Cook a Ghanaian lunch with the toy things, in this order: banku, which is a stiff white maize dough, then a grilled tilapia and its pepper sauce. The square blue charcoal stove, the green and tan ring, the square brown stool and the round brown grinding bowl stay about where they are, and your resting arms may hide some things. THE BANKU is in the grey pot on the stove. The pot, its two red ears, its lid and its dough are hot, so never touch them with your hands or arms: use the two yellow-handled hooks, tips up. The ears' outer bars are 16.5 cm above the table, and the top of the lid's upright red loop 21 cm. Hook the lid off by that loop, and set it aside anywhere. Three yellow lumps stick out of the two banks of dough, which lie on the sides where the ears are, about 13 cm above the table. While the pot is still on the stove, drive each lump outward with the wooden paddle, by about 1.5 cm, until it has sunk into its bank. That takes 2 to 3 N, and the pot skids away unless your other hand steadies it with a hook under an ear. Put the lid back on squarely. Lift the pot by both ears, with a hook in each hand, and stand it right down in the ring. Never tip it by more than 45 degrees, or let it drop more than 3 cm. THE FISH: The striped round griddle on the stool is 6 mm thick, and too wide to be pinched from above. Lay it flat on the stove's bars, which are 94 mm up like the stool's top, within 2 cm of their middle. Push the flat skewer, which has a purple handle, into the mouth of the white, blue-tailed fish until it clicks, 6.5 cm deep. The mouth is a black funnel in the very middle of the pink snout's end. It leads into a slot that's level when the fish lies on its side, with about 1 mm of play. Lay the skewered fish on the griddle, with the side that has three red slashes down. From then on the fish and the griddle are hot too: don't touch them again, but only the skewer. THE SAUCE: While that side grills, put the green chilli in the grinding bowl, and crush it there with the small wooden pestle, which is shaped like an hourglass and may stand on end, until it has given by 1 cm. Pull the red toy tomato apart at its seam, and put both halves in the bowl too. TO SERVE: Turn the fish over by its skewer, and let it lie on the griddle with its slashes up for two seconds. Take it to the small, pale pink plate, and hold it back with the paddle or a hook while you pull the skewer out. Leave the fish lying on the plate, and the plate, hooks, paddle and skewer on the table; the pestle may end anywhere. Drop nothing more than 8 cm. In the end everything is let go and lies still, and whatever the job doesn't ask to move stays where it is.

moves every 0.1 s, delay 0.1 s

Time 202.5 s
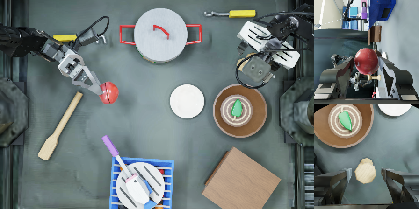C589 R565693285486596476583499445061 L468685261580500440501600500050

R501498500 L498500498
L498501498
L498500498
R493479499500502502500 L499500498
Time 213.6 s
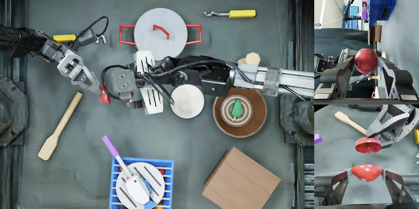C589 R481687264434574485520498402057 L467685261580499440501600500050

R511497505
R508497505
R505498504
R504498504
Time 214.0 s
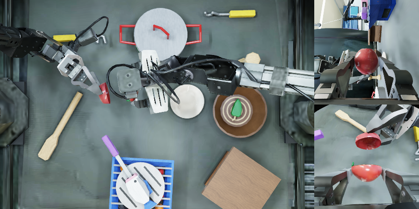C589 R483686265434574485520498402057 L467685261580499440501600500050

R501498502
R499498499501499500490
R499499498
R499499498
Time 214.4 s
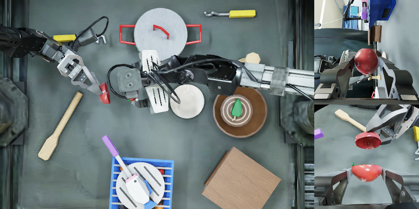C589 R484687265434574485520499402057 L467685261580499440501600500050

R498497499
R498498500
R498497500
R498498500
R497497500
R498499500
hold
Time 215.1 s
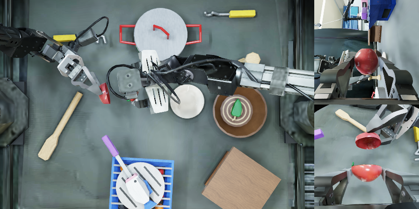C589 R483686265434574485520499402057 L467685261580499440501600500050

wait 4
R515500497500501497490
R529499494500502495490
R541499491501501493490
R535501492501500494490
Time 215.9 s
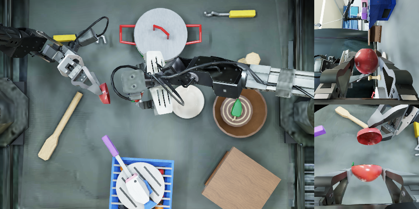C589 R488686264436576487518498402057 L467685261580499440501600500050

R536501492501501494490
R541502493501502493490
R547503492501501492490
R534504495501500493490
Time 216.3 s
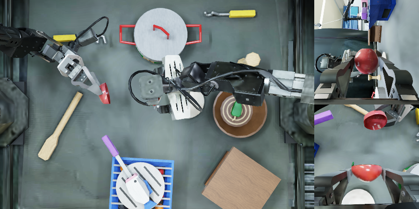C589 R502685261442581489516498401057 L467685261580499440501600500050

R534504495501501493490
R539505494501502492490
R546505492501502491490
R533505495501500493490
